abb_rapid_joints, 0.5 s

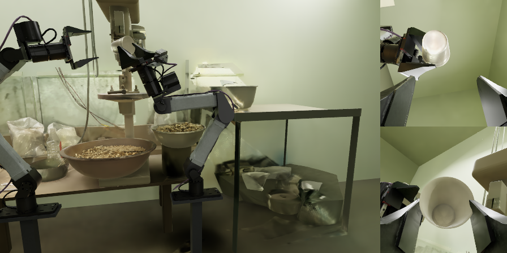R joints 88 60 55 73 -3 -46, 23 -68 599, -5 37 93, 67 -67 31, 63. L joints -86 60 104 -33 -17 -89, 35 61 603, 37 -91 18, -3 18 98, 86. Camera -976 -91 474, 96 -20 -18, -21 -98 -1
T_ROB_R: MoveAbsJ [88.0,60.1,54.7,73.4,-3.2,-45.8], vmax, fine, tool0;
T_ROB_R: g_MoveTo 63.2;
T_ROB_L: MoveAbsJ [-85.9,59.5,103.8,-33.4,-17.3,-88.9], vmax, fine, tool0;
T_ROB_L: g_MoveTo 86.3;

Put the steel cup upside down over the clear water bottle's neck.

T_ROB_R: g_MoveTo 22.7;
T_ROB_L: MoveAbsJ [-86.0,60.9,103.6,-37.4,-18.1,-88.9], vmax, fine, tool0;
T_ROB_L: g_MoveTo 87.0;
